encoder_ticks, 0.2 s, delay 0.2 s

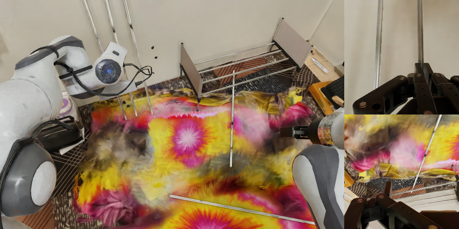R joints -4 -63 -8 -161 -3 127 -8, 349 -365 378, 48 -1 -88, 1 100 0, 88. L joints 2 7 -5 -120 70 160 -87, 696 277 293, 70 26 -66, -37 93 -2, 7. Camera -2 -3 1009, 55 2 -84, 1 -100 -1
2002,1335,1962,219,2010,3488,1956,88,2066,2122,1995,677,2849,3874,1054,7

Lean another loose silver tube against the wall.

2002,1335,1962,219,2010,3488,1956,88,2063,2117,1994,672,2841,3868,1063,50
